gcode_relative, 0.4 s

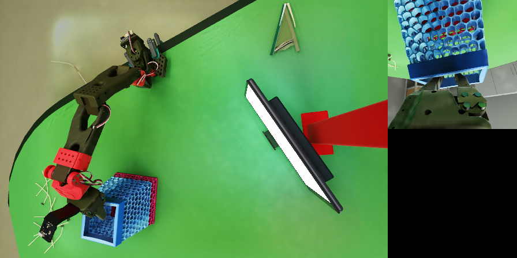R 307 -185 145, 58 -37 -72, 62 78 10, 16. Camera 275 195 557, -15 -25 -96, 35 89 -29

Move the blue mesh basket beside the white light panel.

G91 G1 X-8.7 Y20.8 Z19.5 A-1.3 B1.0 C1.7 S25.8
